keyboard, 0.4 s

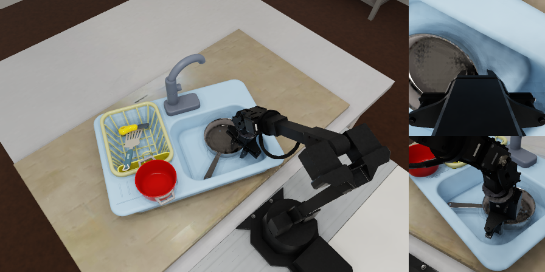R 91 696 425, -8 99 8, 71 11 -69, 24. Camera 736, 0 83 56, 100 0 0

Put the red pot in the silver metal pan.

> a21 r41 s16 q9
